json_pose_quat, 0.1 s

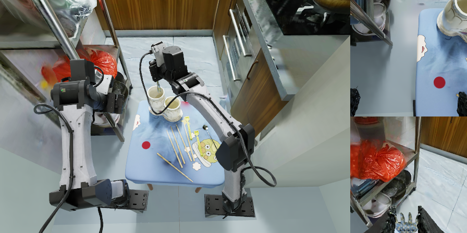R 478 128 337, 74 57 -35, 61 -79 2, 23. L 280 273 304, 49 0 -87, -2 -100 -1, 94. Camera -102 19 869, 52 1 -85, 5 -100 2
{"right": {"position": [0.478, 0.128, 0.337], "rotation": [0.179, -0.774, -0.271, -0.543], "gripper": 0.023}, "left": {"position": [0.280, 0.273, 0.304], "rotation": [0.001, -0.968, 0.010, -0.251], "gripper": 0.094}}

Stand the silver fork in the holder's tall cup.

{"right": {"position": [0.487, 0.137, 0.369], "rotation": [0.199, -0.743, -0.251, -0.588], "gripper": 0.016}}
